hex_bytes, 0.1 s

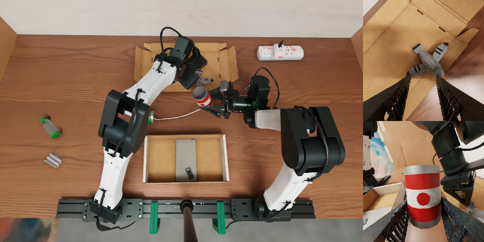R 92 659 302, -99 8 9, 10 7 99, 52. L 46 728 437, 35 88 32, 65 1 -76, 52. Camera 790, 1 95 32, 100 -1 0

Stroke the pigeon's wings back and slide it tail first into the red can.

80080080080080080093D7F88007F87FE7F680177D
